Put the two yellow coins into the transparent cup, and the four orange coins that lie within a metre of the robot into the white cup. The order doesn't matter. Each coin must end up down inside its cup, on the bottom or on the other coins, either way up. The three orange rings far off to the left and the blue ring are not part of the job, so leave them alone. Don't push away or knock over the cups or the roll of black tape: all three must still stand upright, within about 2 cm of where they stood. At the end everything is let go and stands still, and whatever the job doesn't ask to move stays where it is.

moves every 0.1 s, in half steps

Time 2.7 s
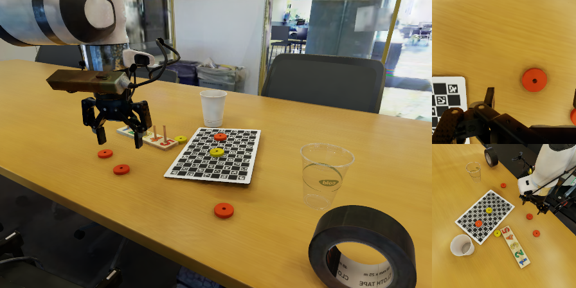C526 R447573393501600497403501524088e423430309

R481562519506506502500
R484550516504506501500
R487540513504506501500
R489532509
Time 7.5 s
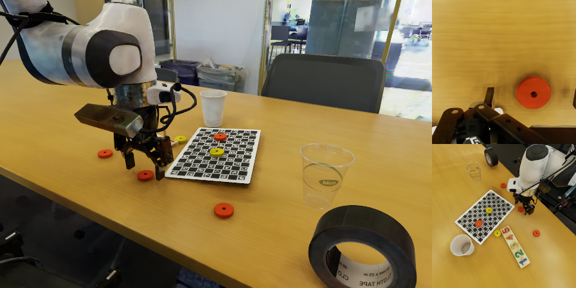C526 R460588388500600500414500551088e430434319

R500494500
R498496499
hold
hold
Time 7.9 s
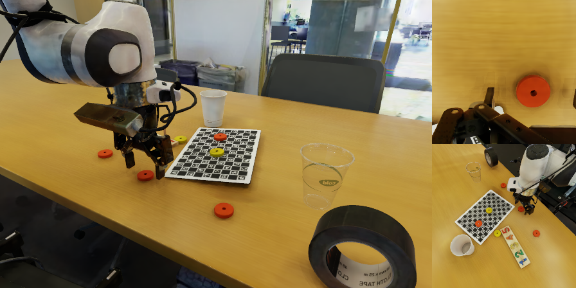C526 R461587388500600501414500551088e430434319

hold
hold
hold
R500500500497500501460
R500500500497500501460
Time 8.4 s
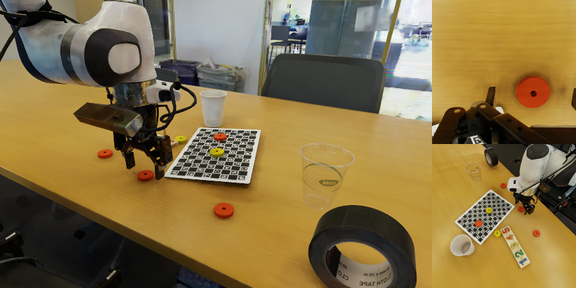C526 R460587388500600501414500551080e430434319

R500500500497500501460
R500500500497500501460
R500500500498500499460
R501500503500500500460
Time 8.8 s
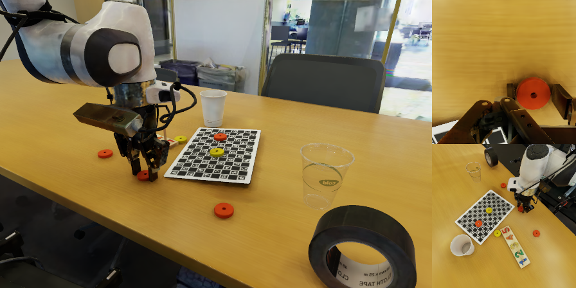C526 R460587388500600500414500551043e430434319

R501500503500500500460
R501500503500500500462
R501480503500500500463
R501462503500500500463
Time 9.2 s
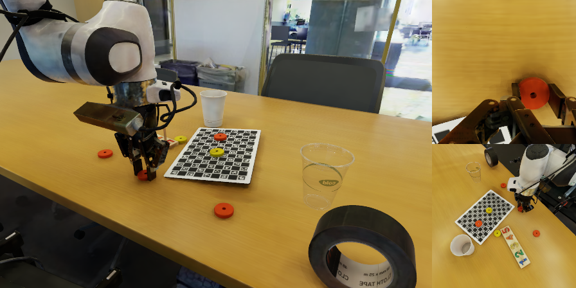C526 R460586388500600500414500551037e429433318

R499436502500500500463
R500416500
R499432497
R499454497
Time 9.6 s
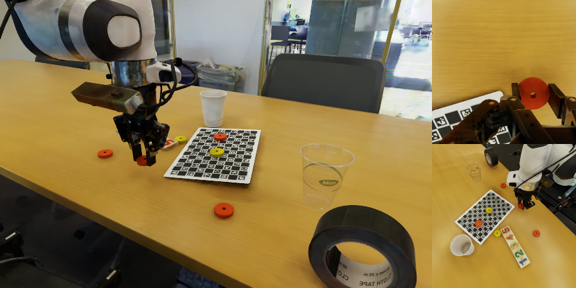C526 R461576389500600500414500551037e427431311

R498480495
R496498492
R496506492
R496508492
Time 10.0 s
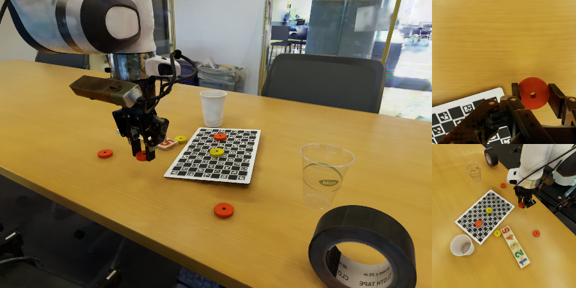C526 R461575389500600500414500551037e426430309

R498506495
hold
hold
R502500505
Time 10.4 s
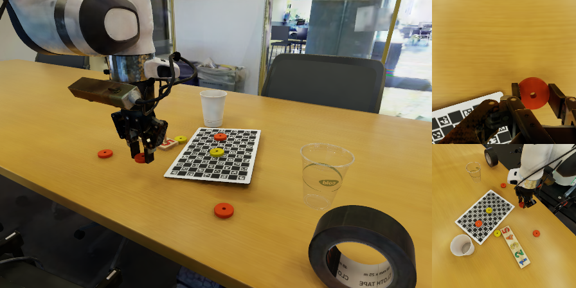C526 R460575388499600499414500551037e426430309

R502500505
hold
hold
hold
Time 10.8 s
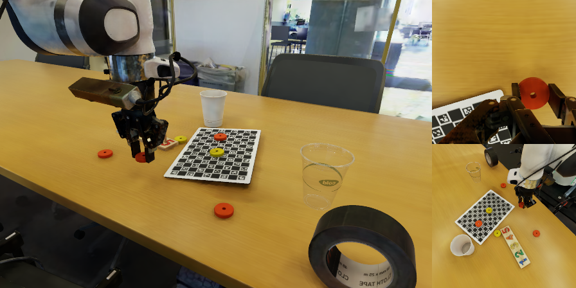C526 R460575388500600500414500551037e426430309

hold
R505488510
R509476518
R521464543501500498490
R531454564
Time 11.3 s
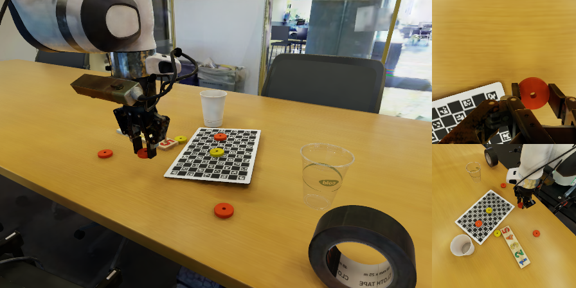C526 R462573391501600502414500550037e426430309

R535454571500500500490
R538460579
R541470584
R543480589497500501490
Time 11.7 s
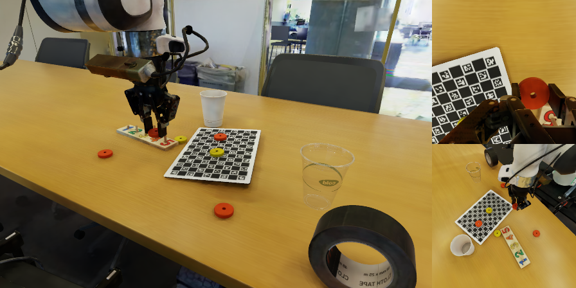C526 R467565402502600504414500550037e426431311

R546486594
R547490597
R547490597495500502490
R546490599497500503490
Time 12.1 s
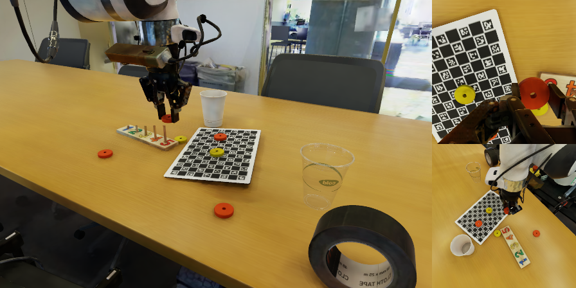C526 R473561415503600506414500550037e429434318

R546490599
R546492599497500503490
R546492599
R546492600497500503490
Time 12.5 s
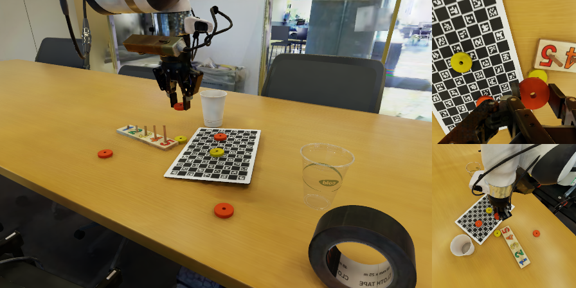C526 R479557427504600507414500551037e433438326

R548492601
R548492601499500504490
R548494601
R548494601
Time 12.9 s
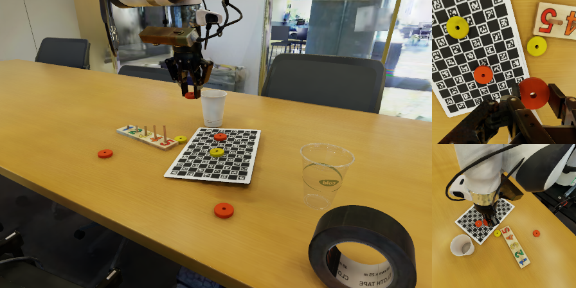C526 R485553440505600508414500551037e436443334

R547496603499500504490
R546498605
R547500603
R546504600499500504490
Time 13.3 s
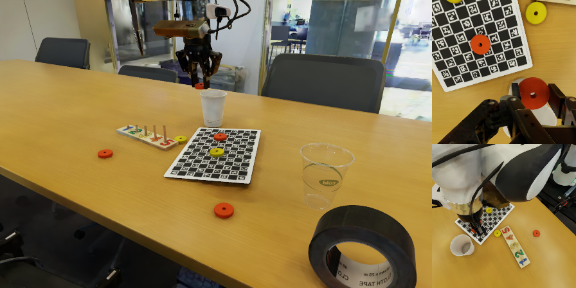C526 R490551452506599508414501551037e439450341

R545508596
R539512588
R529516563
R525520555
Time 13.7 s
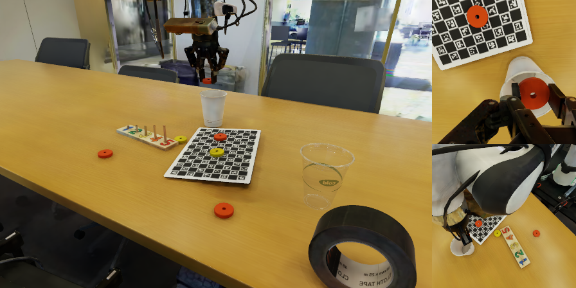C526 R496549463507599509414501551037e443460349

R522522548500500506490
R518520544500500506490
R516520539500500506490
R510518531500500506490
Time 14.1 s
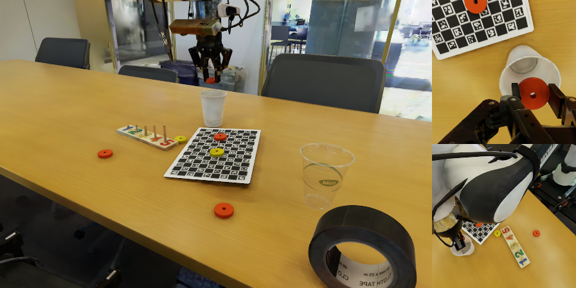C526 R499550468507599509414501551037e444467353

R508522526500500506490
R505526521499500508490
R504530518497500508490
R504532518497500508490
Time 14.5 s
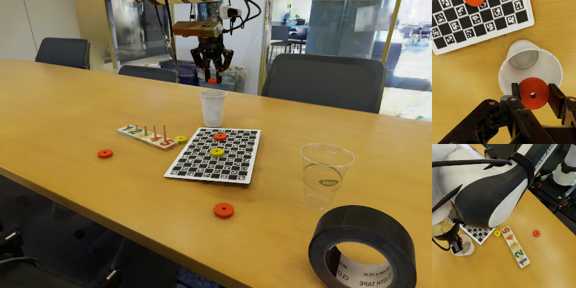C526 R500551471507599509414502551037e445470355

R504530518499500508490
R502526513500500506490
R501520509499500508490
R500516506499500508490
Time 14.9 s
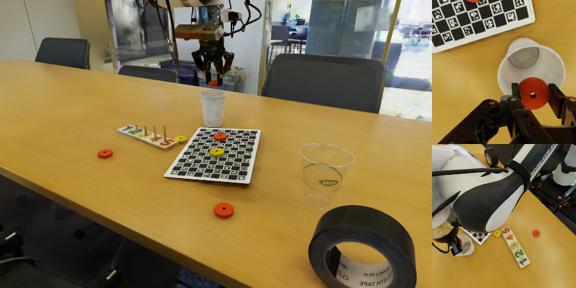C526 R500553472507599509414502551037e446473356

R498514506499500508490
R497514503499500508490
R498514506
R499510504
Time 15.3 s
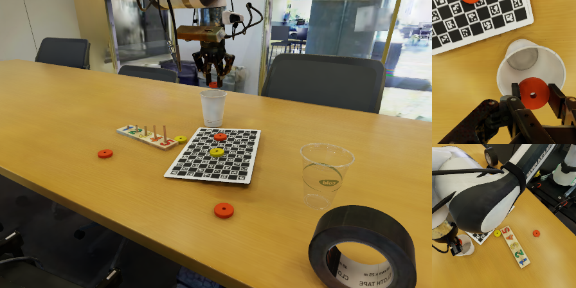C526 R500555472505599509414500551037e447475357

R499504504
R497500503
R497496501
R497496501
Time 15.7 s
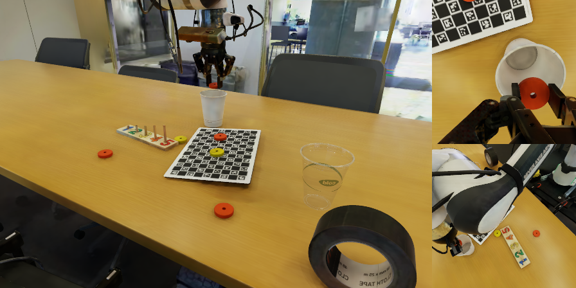C526 R500555473504600509414499551037e447477358

hold
hold
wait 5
R497524497
R497542497
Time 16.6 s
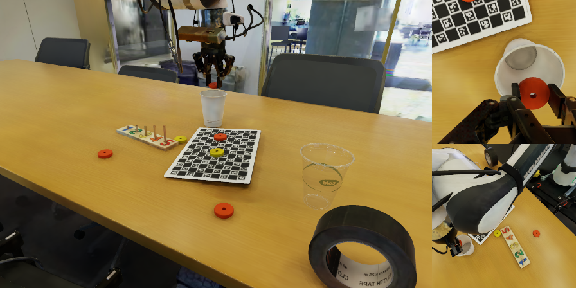C526 R500556473503600509414498551037e447477358

R497548497
R499550502
R501544504
R501536504
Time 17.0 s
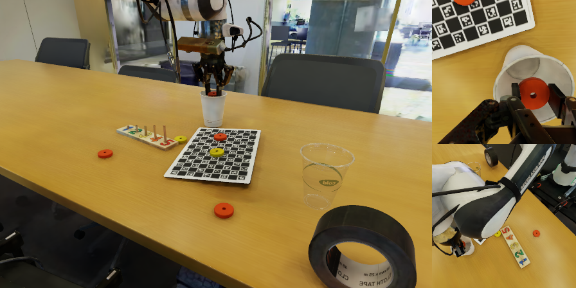C526 R499563472503600508414499551037e447479358

R501528504
R502522505
R503518503
R503518503
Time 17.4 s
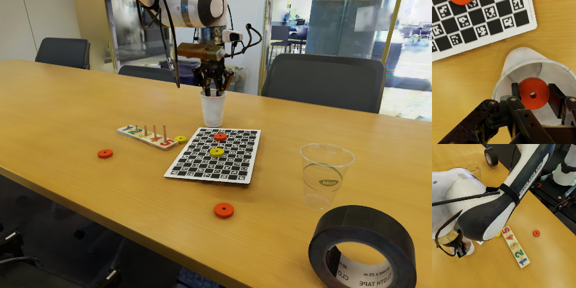C526 R499567472503600508414499551037e448480359

R503520503
R503518503
R502514505
R502508505
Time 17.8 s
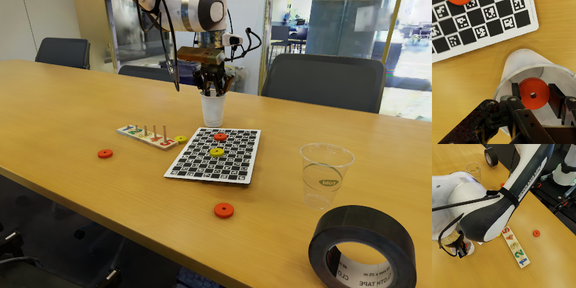C526 R499569472503600508414499551037e448481359

R502504505
R502500505
R502500505
hold
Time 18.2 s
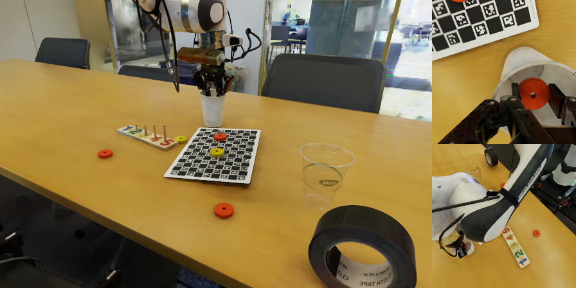C526 R500569473503600509414498551037e448481359

hold
hold
R499498497
R499496497
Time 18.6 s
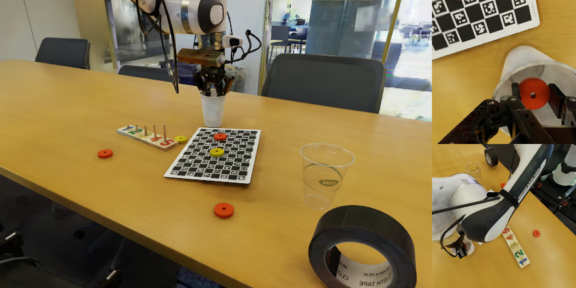C526 R500570473504599509414498551037e448481359

R497496497
R498496495
R498496495
R499496497
R499496497
hold
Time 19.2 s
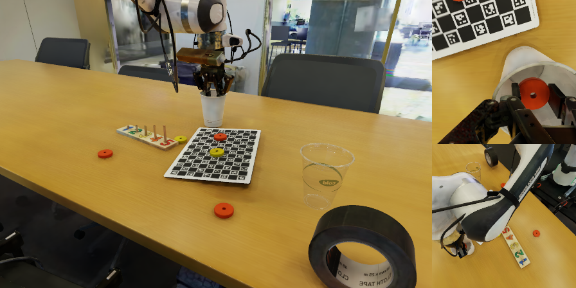C526 R500569473504599509414498551037e448480359

hold
hold
hold
hold
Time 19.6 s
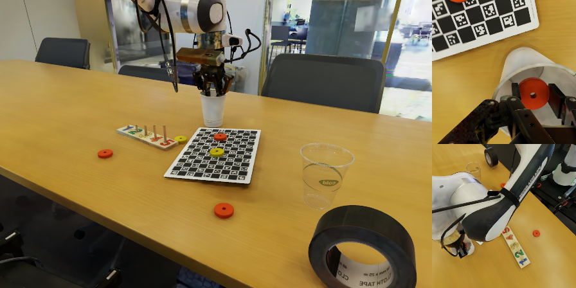C526 R499569472504600509414498551037e448480359

R502498501498500499514
R502494501498500499507
R502470501498500499507
R502444501
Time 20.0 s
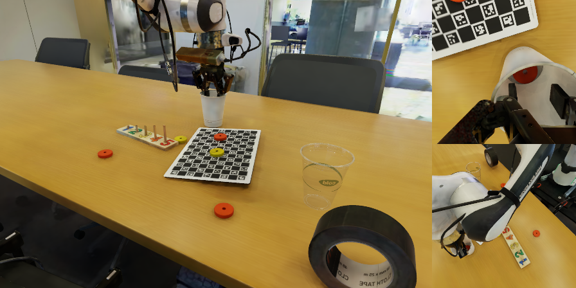C526 R499568473504599509414498551044e447479358

R503410499
R503388499
R503412499
R503448499
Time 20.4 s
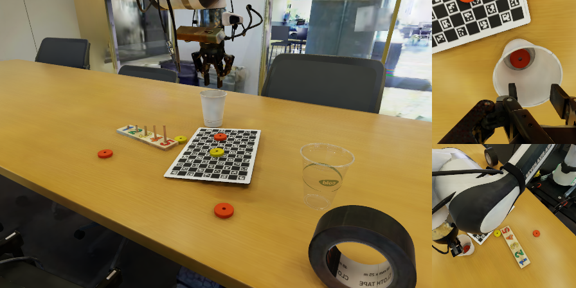C526 R499554473504599510414498551044e447475357

R503484499
R503504499
R503510499
R504508501
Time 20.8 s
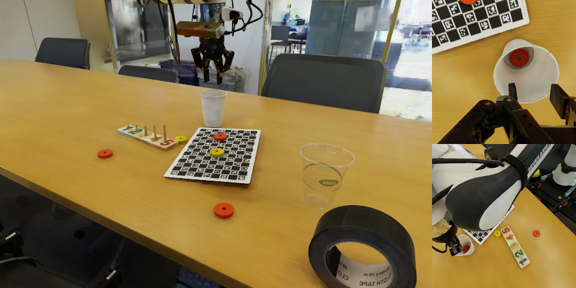C526 R499552472503600509414498551044e447475357

R504508501
R505506504
R506502506
R504500506
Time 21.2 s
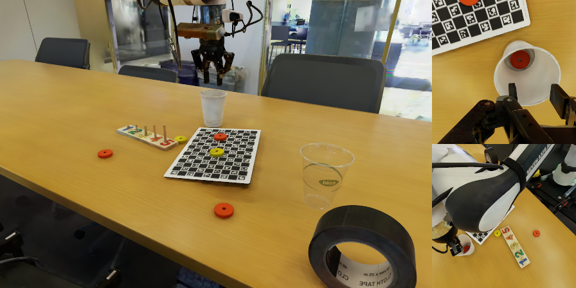C526 R499553472503600508414499551044e447476357

R505498504
hold
hold
hold
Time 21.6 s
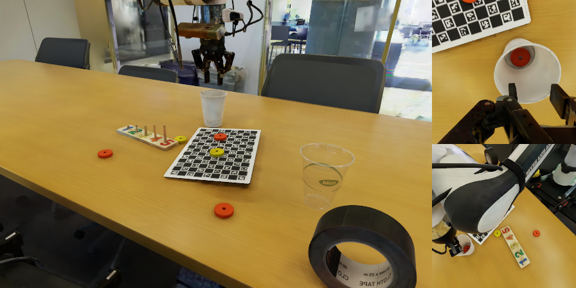C526 R500553473504600509414499550044e447477358

hold
hold
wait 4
R499490489500500500540
R500482481500500500540
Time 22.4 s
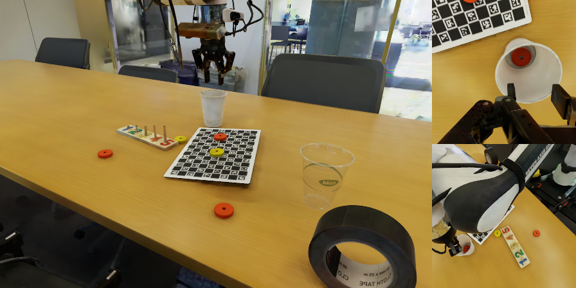C526 R500553473504600508414499551051e447476357

R504482451497500501540
R508482422495500502533
R505486417495498502524
R505494405497498503515
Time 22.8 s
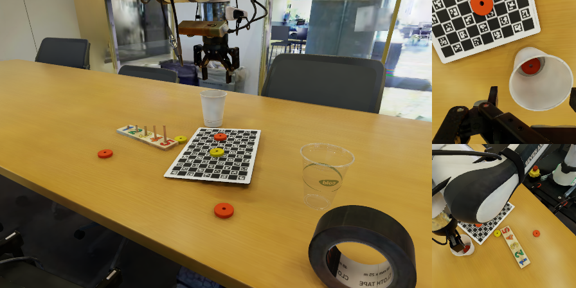C526 R502552467504600506415500552081e447472355

R504502396497496503506
R503510387496494505500
R500522384496492505500
R499532387498492506500
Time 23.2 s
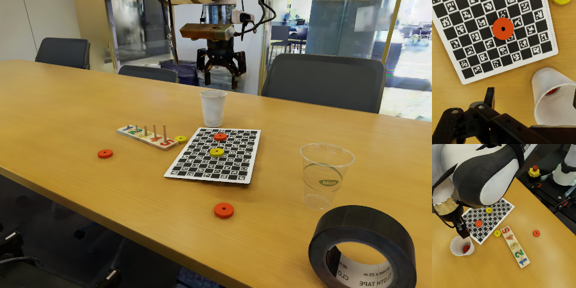C526 R505555453503600502415501553088e447462349

R492528406499492504500
R490542418499494504500
R489554427499494504500
R487546445501494503500
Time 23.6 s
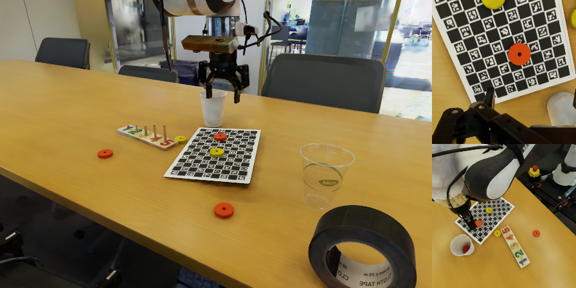C526 R506561443501600499415502553088e447458345

R490558456501492503500
R490562467503492503500
R491550476504494501500
R494554485506494502500
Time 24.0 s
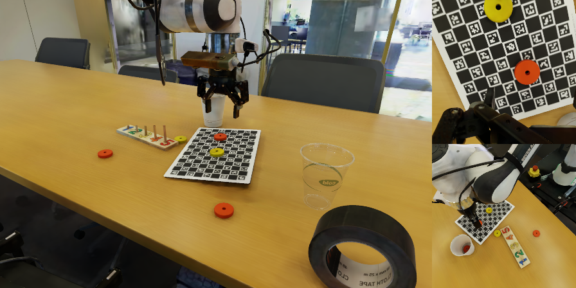C526 R505571438501600498415502553088e447458345

R496552492506494502500
R497550497506494502500
R496544499506494502500
R496538499506494502500
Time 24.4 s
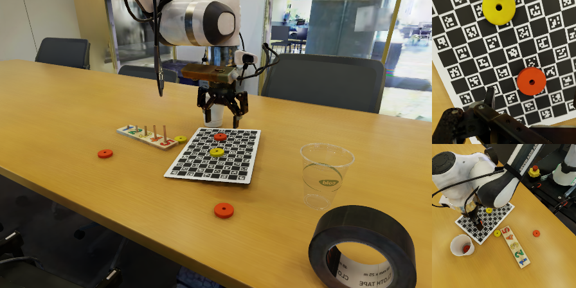C526 R505578437501600497415502553088e448460346

R496530501506494502500
R496526501506494502500
R496522501506494502500
R496522501506494502500
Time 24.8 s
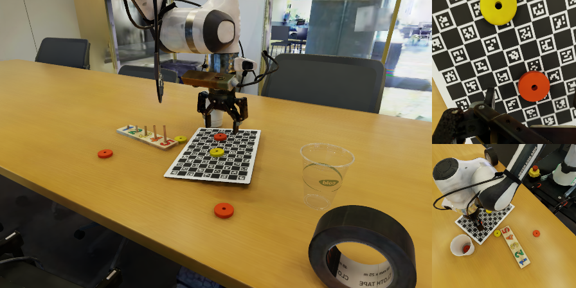C526 R505582437501600497415502553088e449462347

R496522501506494502500
R496518501506494502500
R496512501506494502500
R496506501506494502500
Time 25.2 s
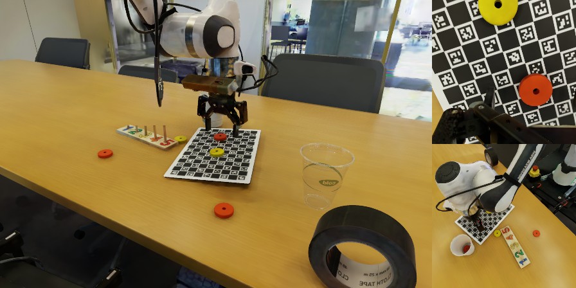C526 R505584437501600497415502553088e449463348

R496504501506494502500
R496502501506494502500
R496502501505496504500
R494500500
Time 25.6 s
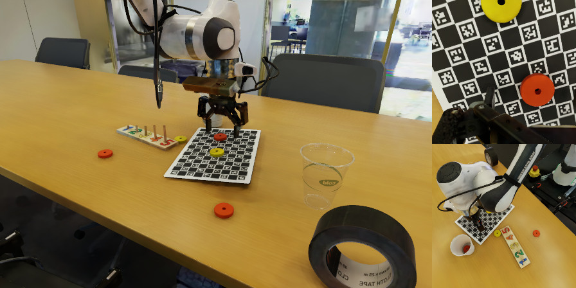C526 R506585437501600499414502551088e449463348

R494498500
R494496500
R494494500
R494494498
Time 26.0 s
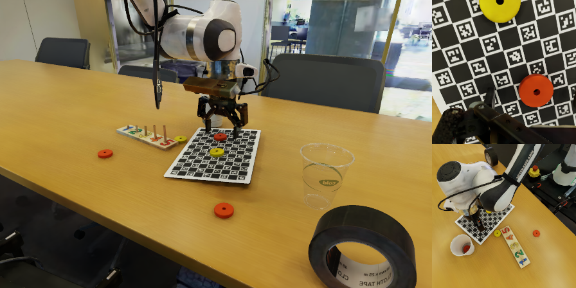C526 R505585437500600500414500550088e450463347

R496494499
R497496497
R499496497
hold
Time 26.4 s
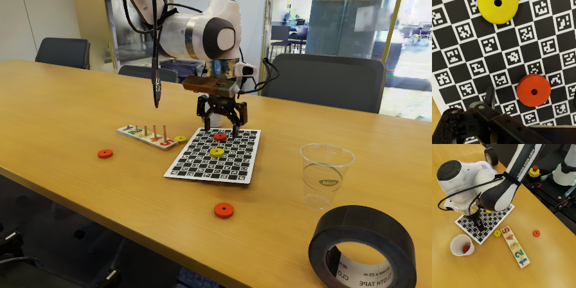C526 R505584437499600500414499550088e450462347

hold
hold
hold
R500502500498500499460
R500502500498500499460
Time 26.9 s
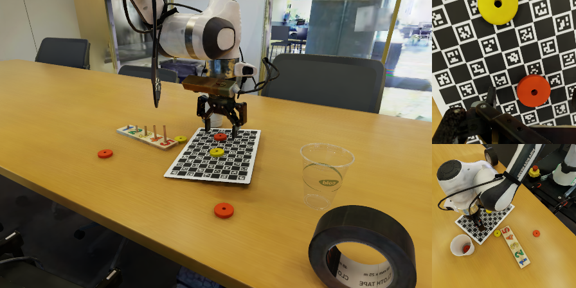C526 R505584437499600500414499550080e450462347

R500502500498500499460
R500502500498500499460
R500502500498500499460
R500502500498500499460
